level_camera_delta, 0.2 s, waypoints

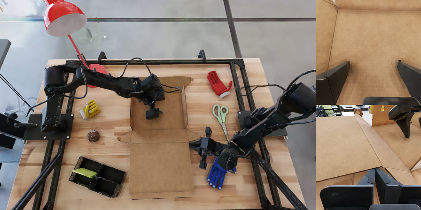R 148 795 155, -86 45 24, 26 -1 97, 0. L 19 820 363, 57 82 3, 4 0 -100, 75. Camera 834, 1 92 40, 100 -1 0

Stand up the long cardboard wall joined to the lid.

R498490507501500500500 L498507499500500503501
